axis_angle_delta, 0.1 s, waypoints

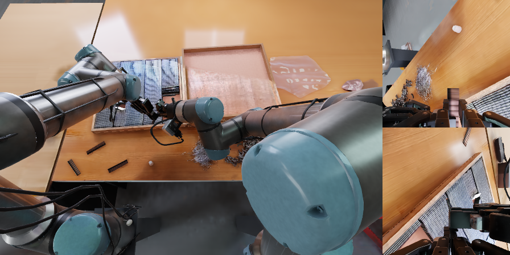R 428 154 99, 37 60 -71, 37 61 70, 4. L 413 180 101, -38 -60 -70, 37 60 -71, 18. Camera 48 24 787, 42 1 -91, -1 -100 -2

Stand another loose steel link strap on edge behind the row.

right position: 0.0 -0.1 0.0; rotation: -0.52 -0.08 -0.85 0.3; gripper: 0.0
left position: 0.0 0.0 0.0; rotation: 0.60 -0.80 -0.09 0.1; gripper: 0.0
